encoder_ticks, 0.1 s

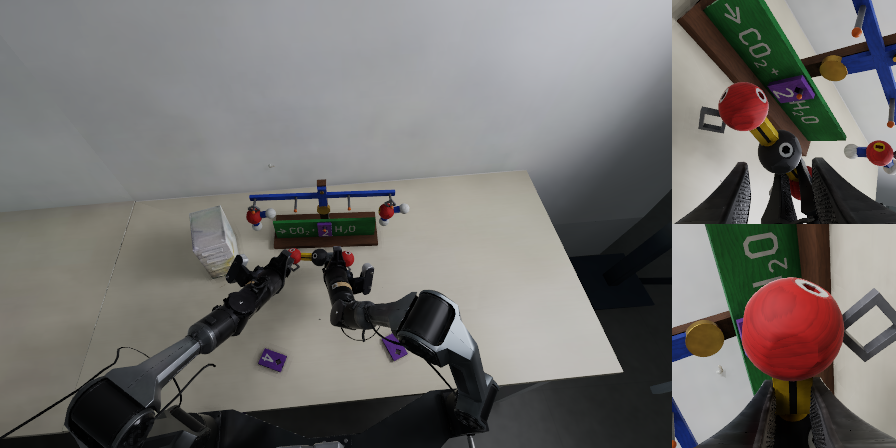R joints 52 116 -54 66 -44 67, 391 -32 104, 89 10 -44, -45 14 -88, 19. L joints -36 86 -42 -79 -6 0, 340 87 188, 73 -36 -58, 35 -53 78, 35. Camera -87 -25 983, 56 -3 -83, -9 -100 -3
2641,3373,1433,2795,1542,2816,19,1643,3026,1569,1150,1983,2049,35

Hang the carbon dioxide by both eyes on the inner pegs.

2675,3387,1390,2865,1565,2851,0,1620,3062,1582,1223,1921,1917,34
